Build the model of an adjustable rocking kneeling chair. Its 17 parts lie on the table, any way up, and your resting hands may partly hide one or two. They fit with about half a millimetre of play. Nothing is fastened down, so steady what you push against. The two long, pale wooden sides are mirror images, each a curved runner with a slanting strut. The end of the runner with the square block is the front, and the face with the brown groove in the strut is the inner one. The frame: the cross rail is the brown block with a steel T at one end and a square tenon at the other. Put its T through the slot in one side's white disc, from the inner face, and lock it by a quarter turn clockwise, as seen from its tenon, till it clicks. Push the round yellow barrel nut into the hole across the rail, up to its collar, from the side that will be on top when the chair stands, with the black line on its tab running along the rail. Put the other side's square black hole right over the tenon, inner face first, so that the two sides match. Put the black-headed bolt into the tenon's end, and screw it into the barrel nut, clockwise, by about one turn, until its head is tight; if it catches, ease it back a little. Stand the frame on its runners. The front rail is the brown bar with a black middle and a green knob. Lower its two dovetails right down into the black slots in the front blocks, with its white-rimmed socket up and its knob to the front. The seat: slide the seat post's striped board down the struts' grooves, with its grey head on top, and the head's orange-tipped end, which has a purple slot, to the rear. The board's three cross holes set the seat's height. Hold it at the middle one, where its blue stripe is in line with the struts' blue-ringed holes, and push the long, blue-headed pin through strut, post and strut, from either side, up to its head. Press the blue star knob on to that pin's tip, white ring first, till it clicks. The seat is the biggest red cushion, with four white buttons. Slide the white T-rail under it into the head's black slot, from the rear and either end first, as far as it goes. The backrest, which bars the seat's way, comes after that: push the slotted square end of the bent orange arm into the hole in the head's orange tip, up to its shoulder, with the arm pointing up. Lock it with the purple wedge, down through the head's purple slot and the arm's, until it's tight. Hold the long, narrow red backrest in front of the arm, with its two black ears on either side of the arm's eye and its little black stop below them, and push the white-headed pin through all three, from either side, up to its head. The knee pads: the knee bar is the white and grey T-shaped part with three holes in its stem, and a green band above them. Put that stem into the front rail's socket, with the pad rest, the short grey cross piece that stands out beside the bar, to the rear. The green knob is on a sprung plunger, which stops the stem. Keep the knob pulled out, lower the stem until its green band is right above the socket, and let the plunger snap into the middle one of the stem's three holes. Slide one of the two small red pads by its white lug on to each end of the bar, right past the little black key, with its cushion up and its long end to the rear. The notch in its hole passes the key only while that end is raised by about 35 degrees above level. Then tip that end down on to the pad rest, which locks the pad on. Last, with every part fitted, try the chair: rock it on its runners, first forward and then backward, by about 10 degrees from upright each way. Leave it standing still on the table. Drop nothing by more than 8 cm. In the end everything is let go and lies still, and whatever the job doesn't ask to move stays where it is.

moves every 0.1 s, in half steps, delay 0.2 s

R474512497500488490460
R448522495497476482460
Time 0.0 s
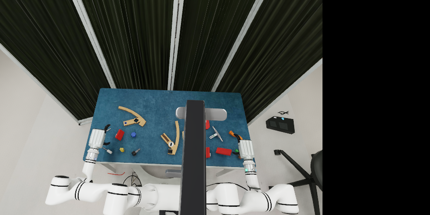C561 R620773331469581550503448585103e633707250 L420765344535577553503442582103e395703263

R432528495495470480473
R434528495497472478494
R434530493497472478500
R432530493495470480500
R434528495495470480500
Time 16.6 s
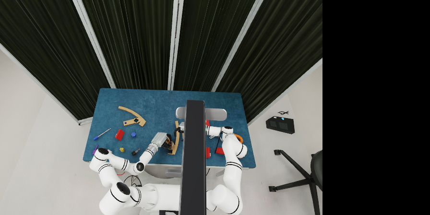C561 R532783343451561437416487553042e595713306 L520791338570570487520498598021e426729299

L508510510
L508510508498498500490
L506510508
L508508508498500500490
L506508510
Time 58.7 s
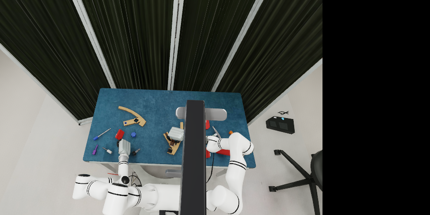C561 R524798342488596474410501544021e597700307 L434805330451587510519500598010e406730270

L531450517489500486494
L551468524485502481494
L563484525483502477494
L553490521485502481494
L555490521485502481494
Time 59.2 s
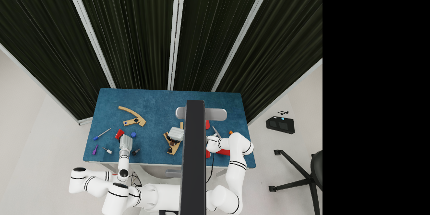C561 R524798342488596474410501544021e597700307 L444796335465593500520508598010e405723277

L561490523483502477494
L557488521487502481494
L553488521485502481494
L561490525483502477494
L553488523487502481494
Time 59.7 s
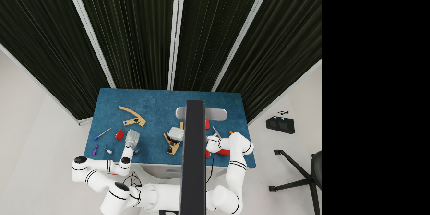C561 R524798342488596474410501544021e597700307 L457795339480597488523517596010e407716287

L549488530487502479494
L550486542485500475494
L540482538491500478494
L536482542493500476494
L533484552491498472494
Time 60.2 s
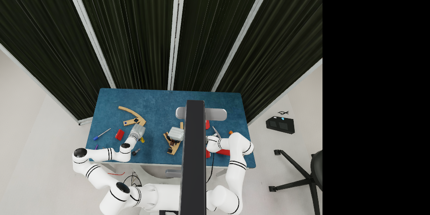C561 R524798342488596474410501544021e597700307 L470792348501597475527523593010e409707294

L524482549495498478494
L535494524495500474494
L545506514494500466494
L550518500496498460494
L555524487496498460494
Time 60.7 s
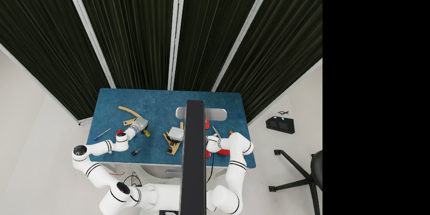C561 R524798342488596474410501544021e597700307 L477790357522593471531522593010e410707294

L555526481496498460494
L555524483498498460494
L553526481498498460494
L555524481498498460494
L555524483498498460495
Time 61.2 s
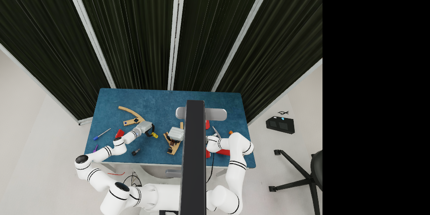C561 R524798342488596474410501544021e597700307 L492798353557576469535512593010e411725285

L553522483498498462495
L533512488499498476495
L531510488497500480495
L530512491499500480495
L529514489499500480495
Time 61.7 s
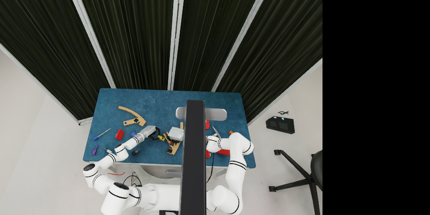C561 R524798342488596474410501544021e597700307 L501802351573561469535505594010e416737280

L527508489499500482495
L522504491500500490495
L520502491
L516500493500502496495
L514502495
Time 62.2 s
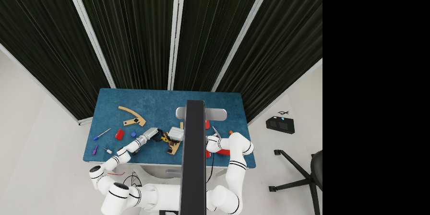C561 R524798342488596474410501544021e597700307 L507804348580551469535502594010e421743279

L514502495502500496495
L514500493
L506500498
hold
hold
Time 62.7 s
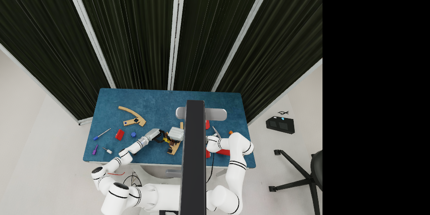C561 R524798342488596474410501544021e597700307 L509805347581549469535501594010e423745277

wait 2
L502500500500496500495
L502502498502492498495
L504502496502490498495
L504504498502490498495
L506500498
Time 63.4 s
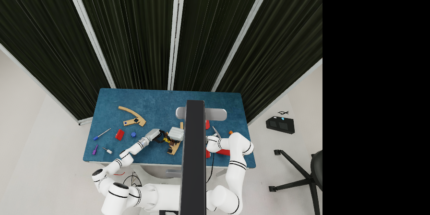C561 R524798342488596474410501544021e597700307 L510805347583550473531499595010e424747274

L506500498
L510498498
L514500495
L514500493
L516498493
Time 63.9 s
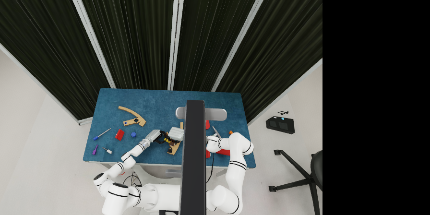C561 R524798342488596474410501544021e597700307 L512805346584549476528499596010e426750270

L512500495
L510500496
L512500495
L512500495
L512500495
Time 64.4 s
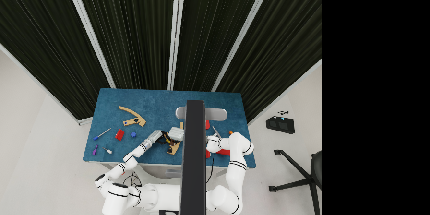C561 R524798342488596474410501544021e597700307 L515805345584549476528499596010e428751269

L510500496e502500502
L510500496e500500504
L510500496
L506500496
L506498496
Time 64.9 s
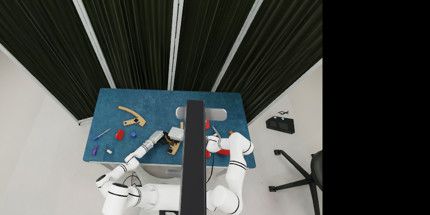C561 R524798342488596474410501544021e597700307 L517805345584549476528498596010e429752269

L504498498
L504498498
L504498498
L504498498
L504498498
L504498498
L504500498
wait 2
R498500500500500500535
R498500500500500500535
R500500500500500500522
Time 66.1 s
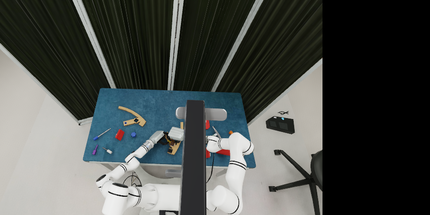C561 R524798342488596474410501544023e597700307 L517805345584549476528499596010e429752269

R508506500500500496506
R508508500
R508508500
R508506502
R508506500
